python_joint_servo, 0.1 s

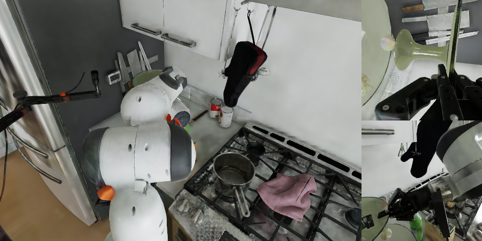R joints 17 -2 28 -121 128 157 -46, 492 506 300, 45 86 -25, 11 23 97, 6. Camera -117 -214 892, 56 53 -63, 70 -72 2
arm.servo_j([0.289, -0.032, 0.482, -2.106, 2.231, 2.733, -0.799])
arm.gripper.move(0.006)

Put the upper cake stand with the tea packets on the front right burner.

arm.servo_j([0.287, -0.016, 0.480, -2.108, 2.238, 2.724, -0.810])
arm.gripper.move(0.000)
